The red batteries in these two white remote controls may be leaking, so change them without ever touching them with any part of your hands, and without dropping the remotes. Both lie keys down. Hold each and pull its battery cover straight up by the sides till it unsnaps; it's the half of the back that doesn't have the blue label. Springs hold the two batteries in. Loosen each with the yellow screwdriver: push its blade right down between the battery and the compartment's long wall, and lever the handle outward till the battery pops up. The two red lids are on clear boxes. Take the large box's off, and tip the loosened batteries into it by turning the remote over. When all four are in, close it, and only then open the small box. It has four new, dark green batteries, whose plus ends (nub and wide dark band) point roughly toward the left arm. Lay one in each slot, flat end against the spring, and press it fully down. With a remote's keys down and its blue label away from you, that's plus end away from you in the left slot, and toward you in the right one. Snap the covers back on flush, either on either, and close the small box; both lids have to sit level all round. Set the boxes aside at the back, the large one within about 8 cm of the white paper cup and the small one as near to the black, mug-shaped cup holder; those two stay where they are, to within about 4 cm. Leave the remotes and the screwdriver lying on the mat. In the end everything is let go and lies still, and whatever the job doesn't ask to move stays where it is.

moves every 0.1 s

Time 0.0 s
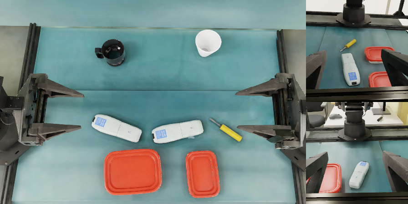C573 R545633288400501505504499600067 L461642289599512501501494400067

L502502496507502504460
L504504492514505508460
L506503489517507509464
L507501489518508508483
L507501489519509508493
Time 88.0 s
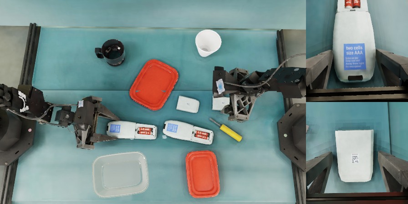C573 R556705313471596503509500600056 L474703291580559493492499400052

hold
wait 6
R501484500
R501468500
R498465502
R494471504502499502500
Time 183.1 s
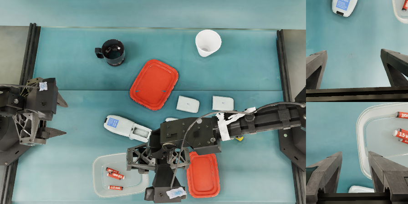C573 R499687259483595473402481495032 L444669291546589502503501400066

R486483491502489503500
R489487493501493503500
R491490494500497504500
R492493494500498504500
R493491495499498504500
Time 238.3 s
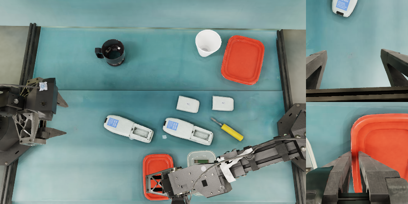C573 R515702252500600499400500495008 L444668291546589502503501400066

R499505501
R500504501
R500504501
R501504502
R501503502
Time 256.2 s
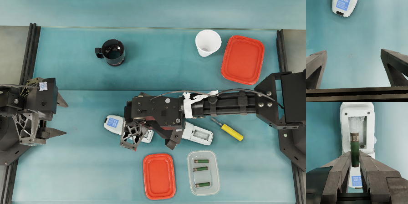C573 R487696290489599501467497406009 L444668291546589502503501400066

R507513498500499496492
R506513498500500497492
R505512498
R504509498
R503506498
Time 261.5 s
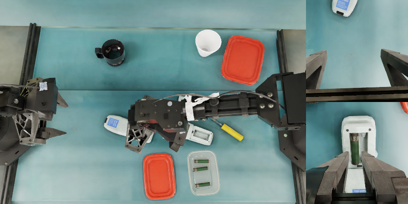C573 R491698289494600501467499406015 L444668291546589502503501400066

R498489500498500494500
R499493501498500495500
R500503502498500496500
R501510502499500497500
R501511503
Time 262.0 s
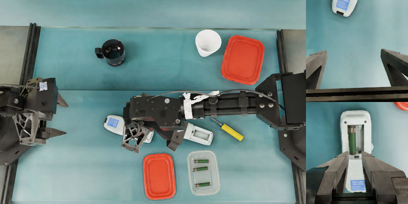C573 R491693288497600499467498406015 L444668291546589502503501400066

R500510503
R500510503
R501508503
R500505502
R500502501
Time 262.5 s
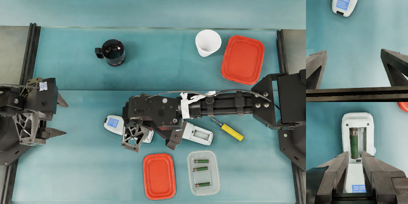C573 R491696289499600499467498406015 L444668291546589502503501400066

hold
hold
hold
R500501499500500500485
R500501500500500500485
R500501500500500500495
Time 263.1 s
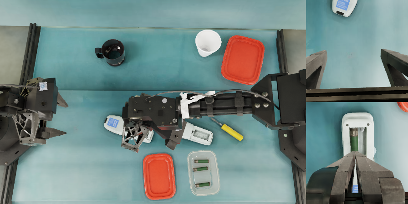C573 R491696289499600499467499406000 L444668291546589502503501400066

hold
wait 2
R497504501
R494508502500500498500
R494508502
R497506502
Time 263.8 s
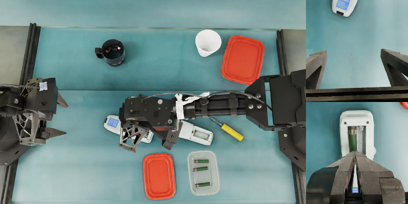C573 R489698289500600499467499406000 L444668291546589502503501400066

R500506502
R501507501
R502509502
R504508501
R506510501
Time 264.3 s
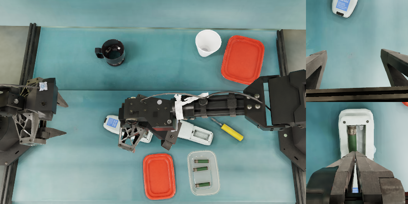C573 R488699289498600499467498406000 L444668291546589502503501400066

R507512501
R507511502
R507509501
R506507501
R506507501
R506507501
R506508501
R506507501
R506507501
R506507501
R506507501
R506508501
R506507501
R506508501
R506507501
R506507501
R506507501
R506507501
R506507501
R506507501
R503500502
R502493502
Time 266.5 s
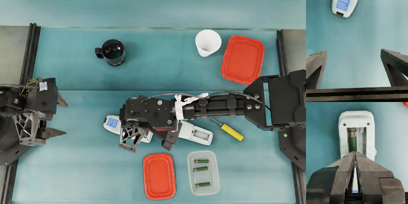C573 R489700289499600499467499406000 L444668291546589502503501400066

R502487501
R500482502
R500482502
R499480501
R499484501501523501500
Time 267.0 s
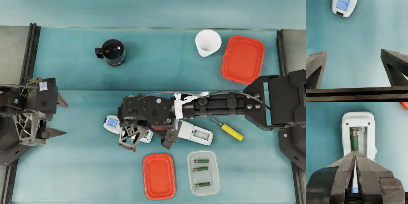C573 R490697289502600499463500407000 L444668291546589502503501400066

R498486501501546502500
R498488501501559502500
R498488500501561503500
R497487499501561503500
R498488500501561502500
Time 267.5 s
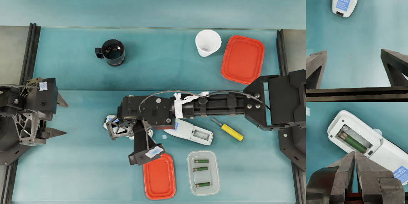C573 R490696291502600500403502474000 L444668291546589502503501400066

R498488500501561502500
R498489500501561502500
R498490500501561502500
R497490500500561503500
R510491492501543503519
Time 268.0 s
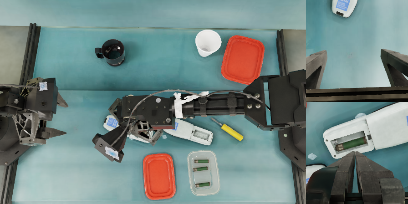C573 R491696291503600501424502565002 L444668291546589502503501400066

R523491484501526503519
R524490483501514503514
R527489479501511504500
R531491477501513505500
R528492481501511504500
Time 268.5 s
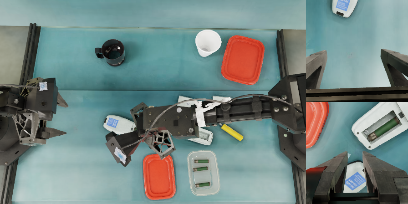C573 R503695284500600502445498583018 L444669291546589502503501400066

R529492480500511505500
R533494478500512505500
R530494480500511505500
R531495479499510506500
R534496479499511506500
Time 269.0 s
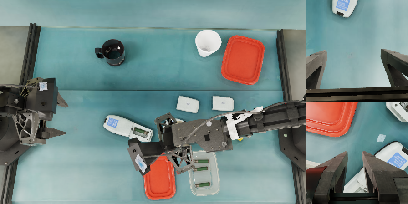C573 R516694276495600502461496592018 L444669291546589502503501400066

R532495481499511506500
R534497479498510506500
R534498479497510507500
R532499480497509507500
R522500487498505504500
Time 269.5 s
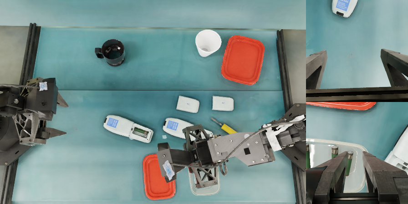C573 R529693268486599501477496597018 L444669291546589502503501400066

R519500489498504503500
R517500491498505503500
R517500490498504504500
R516501491498503503500
R513501493499502502500
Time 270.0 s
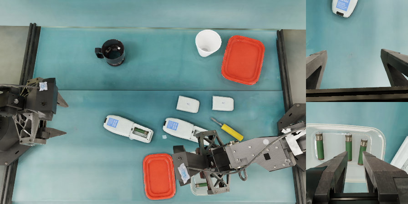C573 R535693264482598499484498599018 L444669291546589502503501400066

R511501494499502502500
R511502494
R511502495499502501500
R511502495499502501500
R510502496
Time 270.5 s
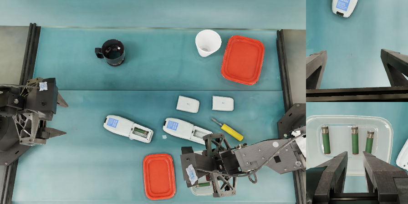C573 R538693262479598498487499599018 L444669291546589502503501400066

R506501496
R505502498
R504503499
R504503500
R503502499
R503503499
R503502499
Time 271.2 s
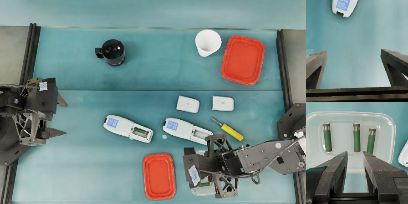C573 R539693262479598498487499599018 L444669291546589502503501400066

hold
hold
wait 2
R499509502499500502500
R497516503499500504500
R498515503500500503500
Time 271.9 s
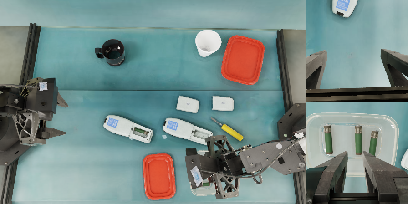C573 R539695261475597497486500599018 L444669291546589502503501400066

R499517503
R500518504
R501514504
R502513503
R501513503
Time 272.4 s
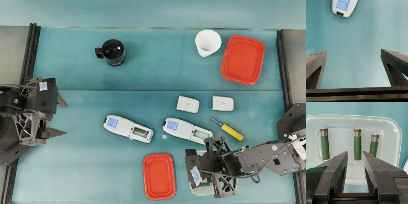C573 R538700261474597497486499599018 L444669291546589502503501400066

R501512503
R501512503
R501513503
R502513503
R502512503
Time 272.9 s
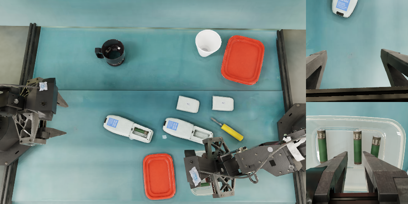C573 R538703261474597497486499599018 L444669291546589502503501400066

R501509503
R502508503
R502507503
R502506503
R502505503
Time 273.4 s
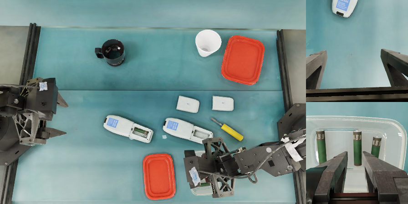C573 R538704261474597497486499599018 L444669291546589502503501400066

R501505503
R501504502500501499482
R500502503500501500482
R500501502500501500491
R501502502500500499492
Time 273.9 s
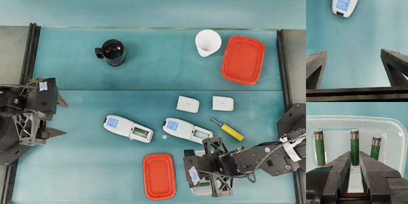C573 R538705262475597497487499599009 L444669291546589502503501400066

R501501501500500499492
R502502501
R501502501
R500501500
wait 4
R499497500
R498495500
R497489499
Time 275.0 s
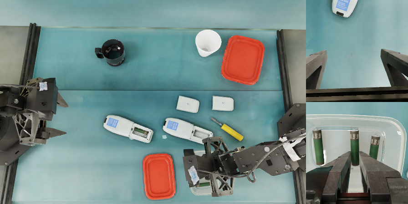C573 R539705262476597498487499599009 L444669291546589502503501400066

R494482498
R493469497
R491457496499500504492
R491459495498500505492
R492467495498499504492
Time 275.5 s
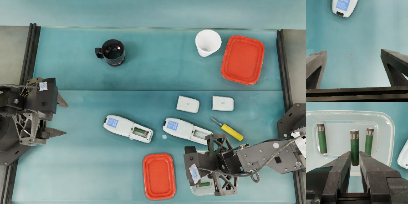C573 R539696263478598499488499599009 L444669291546589502503501400066

R480473502499504501492
R468475509500509498492
R465478513500511496492
R463483514499511495492
R461487515499512495492
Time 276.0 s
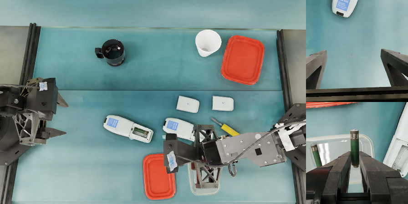C573 R529689269486599502501498600009 L444669291546589502503501400066

R461488515499511496492
R460489515499511496492
R459489515498511497492
R460489515498511497492
R459488516498510498492
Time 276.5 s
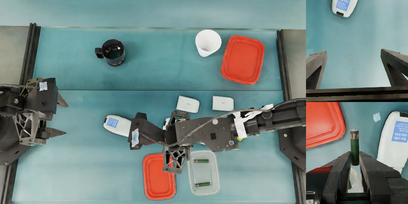C573 R514689277497600502518498598009 L444669291546589502503501400066

R458487516498510498492
R459487516498509498492
R463491514499508499492
R469494510499506500492
R474496507499504501492
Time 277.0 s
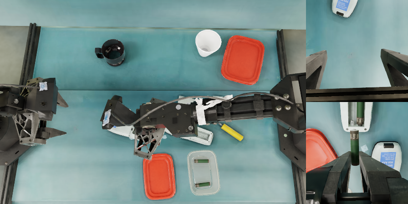C573 R501691285504600501530498595009 L444669291546589502503501400066

R478495504499503502492
R481493503499503502492
R483490501499502503492
R488491500499501503492
R491492498500500504492
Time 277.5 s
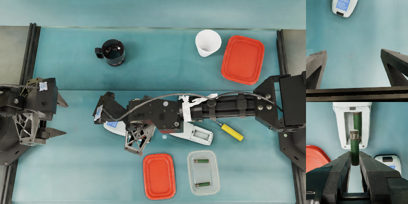C573 R497694287507600500533498594009 L444669291546589502503501400066

R492494497500500504492
R492494496500500504492
R493496497499500504492
R494493496499499504492
R496491496500499503492
